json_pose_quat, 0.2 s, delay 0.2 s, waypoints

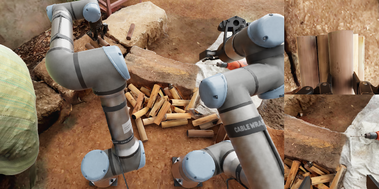R 377 -273 440, 50 -1 -87, 0 -100 1, 88. L 716 280 233, -1 0 -100, 70 -72 -1, 34. Camera -96 20 964, 50 0 -86, 0 -100 0
{"right": {"position": [0.377, -0.273, 0.440], "rotation": [0.004, 0.967, 0.000, 0.256], "gripper": 0.088}, "left": {"position": [0.716, 0.280, 0.233], "rotation": [0.002, -0.926, -0.377, 0.004], "gripper": 0.034}}

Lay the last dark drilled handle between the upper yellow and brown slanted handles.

{"left": {"position": [0.716, 0.281, 0.226], "rotation": [0.003, -0.927, -0.376, 0.008], "gripper": 0.043}}
